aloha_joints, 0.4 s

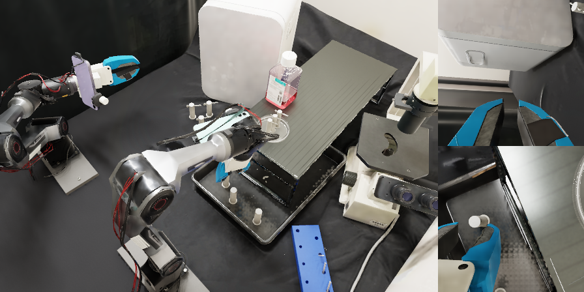R joints -4 84 -60 21 64 60, 294 -201 87, 17 29 -94, 89 -46 2, 38. L joints 54 32 -7 89 -58 145, 319 240 215, 97 -15 -17, -19 -12 -97, 13. Camera -108 -562 904, 44 44 -79, 71 -71 0
[0.937, 0.551, -0.114, 1.562, -1.019, 2.535, 0.09, -0.066, 1.469, -1.048, 0.363, 1.118, 1.042, 0.27]

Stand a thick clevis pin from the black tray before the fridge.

[0.943, 0.546, -0.104, 1.556, -1.025, 2.539, 0.10, -0.063, 1.481, -1.033, 0.374, 1.105, 1.034, 0.28]
